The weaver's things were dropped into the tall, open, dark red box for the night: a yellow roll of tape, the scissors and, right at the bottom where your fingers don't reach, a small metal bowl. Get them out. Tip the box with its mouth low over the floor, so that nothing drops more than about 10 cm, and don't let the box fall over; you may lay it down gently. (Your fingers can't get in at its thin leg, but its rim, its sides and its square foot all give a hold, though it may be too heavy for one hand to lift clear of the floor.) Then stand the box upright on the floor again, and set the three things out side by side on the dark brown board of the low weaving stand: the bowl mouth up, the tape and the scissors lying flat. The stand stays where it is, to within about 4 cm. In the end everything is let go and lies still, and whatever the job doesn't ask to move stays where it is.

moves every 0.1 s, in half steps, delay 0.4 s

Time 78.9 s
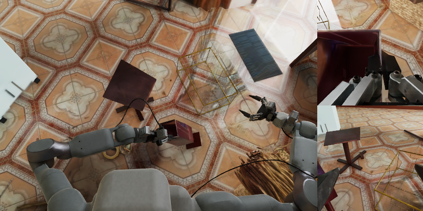C566 R611762370424525559561499579102e630712251 L533797330585552510511500401003e388735292

L574490505499500512497
L574494507497502516497
L572500507498502518497
L572502509498500518497
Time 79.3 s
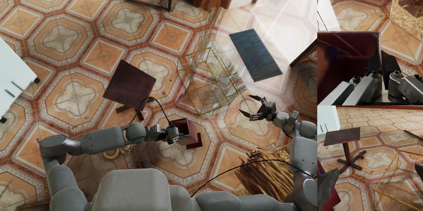C566 R611762370424525560561499579102e630712251 L548794332585552510511500401003e399738299

L542502506499500510497e554464541
L535504507499500508497e547456538
L539508508501502510497
L544506506501502510497
